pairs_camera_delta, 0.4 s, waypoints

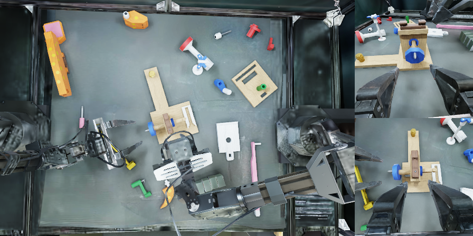R -8 61 707, -25 -65 72, 95 -29 8, 36. L -128 45 763, 90 -29 32, 31 95 -2, 57. Camera 846, 6 -5 -100

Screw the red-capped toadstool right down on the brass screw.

R: position x=-2 y=+4 z=-7 rotation rx=-0.5 ry=-0.7 rz=-0.6 grip=+1 | L: position x=+0 y=+2 z=-2 rotation rx=-0.1 ry=+0.4 rz=+0.6 grip=+1
